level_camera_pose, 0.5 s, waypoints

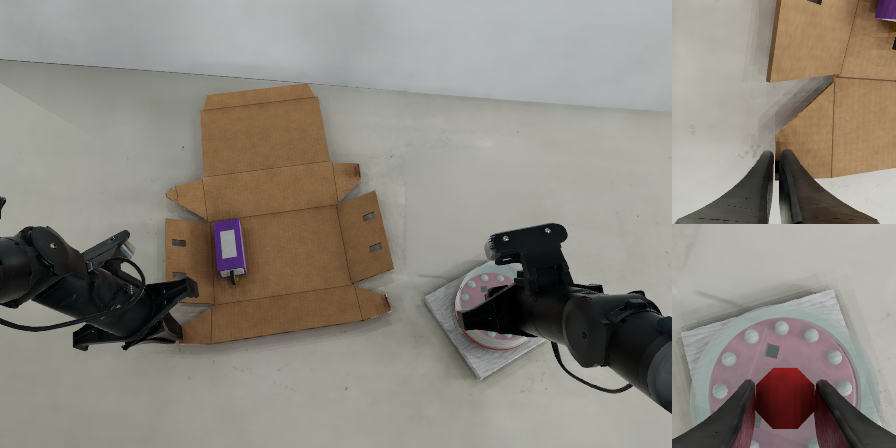R 211 634 270, -9 87 48, 98 0 19, 30. L -211 674 243, 38 93 3, 89 -37 27, 2. Camera 713, 0 86 51, 100 0 0
R553659318491587548598500519030 L447668311538593503589463527002

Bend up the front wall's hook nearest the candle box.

R553662318490587548598501519019 L448668311521598499595479522000
